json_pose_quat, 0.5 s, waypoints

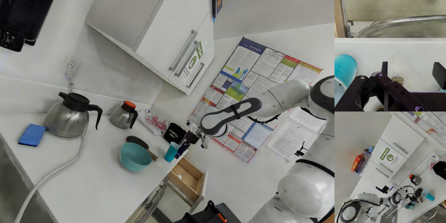R 455 5 128, 3 0 -100, -44 90 -1, 70. Camera 54 670 431, 71 -69 -15, -53 -66 53
{"arm": {"position": [0.455, 0.005, 0.128], "rotation": [0.015, -0.224, 0.975, -0.001], "gripper": 0.070}}

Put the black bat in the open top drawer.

{"arm": {"position": [0.578, 0.056, 0.102], "rotation": [-0.002, -0.221, 0.975, -0.002]}}
